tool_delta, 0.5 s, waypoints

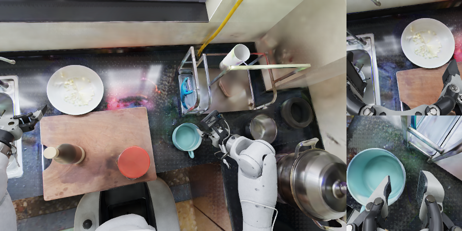R 288 742 96, -44 76 48, 76 3 65, 41. L -304 626 130, 0 56 83, 100 -1 1, 121. Camera 847, 22 96 18, 98 -22 0

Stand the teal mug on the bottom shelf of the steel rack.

R475499539500500500499
